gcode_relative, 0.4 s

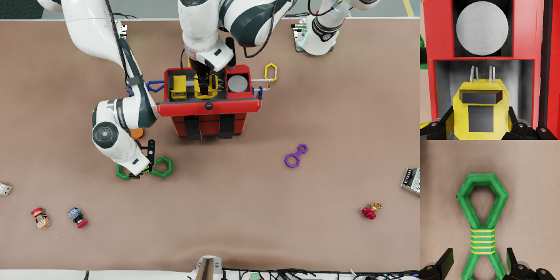R 627 -264 79, -1 0 -100, 100 6 -1, 74. L 408 -5 319, -1 1 -100, 100 5 -1, 70. Camera 863 31 1039, -33 -2 -94, -1 100 -2

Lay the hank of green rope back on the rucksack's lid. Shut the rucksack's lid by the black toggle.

T1 G91 G1 X0.0 Y0.0 Z0.0 A0.0 B0.0 C0.0 S73.9
T2 G91 G1 X-0.2 Y0.2 Z-0.3 A0.0 B0.0 C0.0 S84.3
